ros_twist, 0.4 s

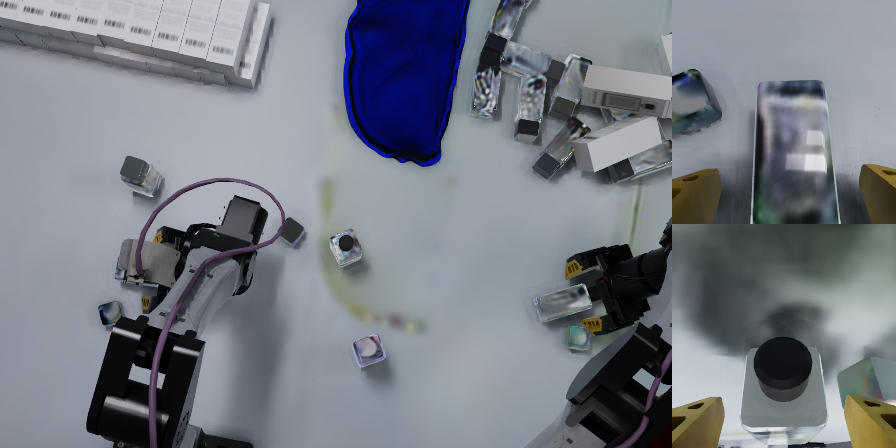R 323 -323 34, -24 44 -87, -89 -46 1, 63. L 249 300 32, -4 73 -68, 100 4 -1, 71. Camera 146 10 1259, 18 3 -98, 17 -98 0

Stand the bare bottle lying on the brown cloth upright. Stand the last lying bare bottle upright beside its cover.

right_twist: {linear: {x: 0.000, y: 0.001, z: 0.000}, angular: {x: 0.00, y: 0.00, z: 0.00}}
right_gripper: {position: 0.063}
left_twist: {linear: {x: 0.001, y: 0.000, z: 0.000}, angular: {x: 0.00, y: -0.01, z: 0.00}}
left_gripper: {position: 0.072}
